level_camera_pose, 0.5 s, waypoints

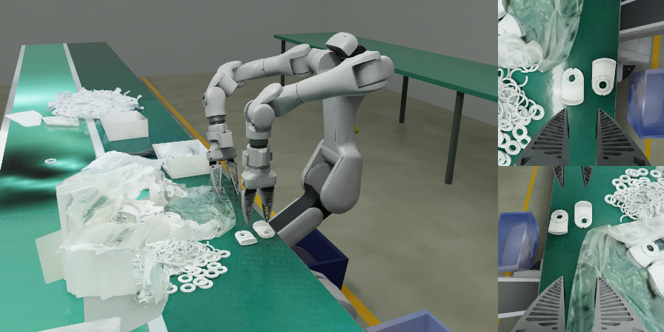R -75 729 1730, 15 91 -39, -94 0 -34, 55. L 26 723 1501, -1 100 0, 94 1 35, 52. Camera 810, 0 34 94, 100 0 0
R481682683515591461406500466055 L506681625499600500594501535052

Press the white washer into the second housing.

R481682683515591461406500466056 L507681625499600500594501534054
